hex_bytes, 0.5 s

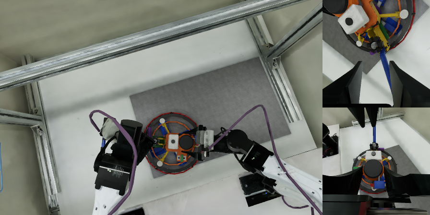R 87 802 26, -96 26 7, 7 -1 100, 62. L -53 748 17, 7 94 33, -58 31 -76, 47. Camera 956, 0 98 19, 100 0 0

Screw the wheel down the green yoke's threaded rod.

7F58647C882380D7F3C0662E94F656A2A5D0B48777
